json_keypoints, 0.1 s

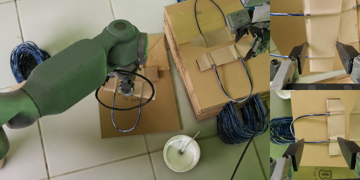R 469 -277 286, -19 13 -97, 96 24 -15, 56. L 441 -1 82, -7 -7 -100, 98 -19 -5, 47. Camera 121 1 1194, 27 -1 -96, -4 -100 0
{"right": {"points": [492.1, -292.4, 403.2, 432.8, -286.6, 292.2, 506.0, -268.0, 280.4]}, "left": {"points": [449.5, 6.8, 201.1, 474.2, -7.6, 79.9, 408.7, 4.9, 83.4]}}

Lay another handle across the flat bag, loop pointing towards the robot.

{"right": {"points": [492.1, -292.4, 403.2, 432.7, -286.6, 292.2, 506.1, -268.0, 280.4]}, "left": {"points": [446.2, 0.1, 179.8, 468.1, -18.1, 59.2, 406.3, -19.0, 64.0]}}
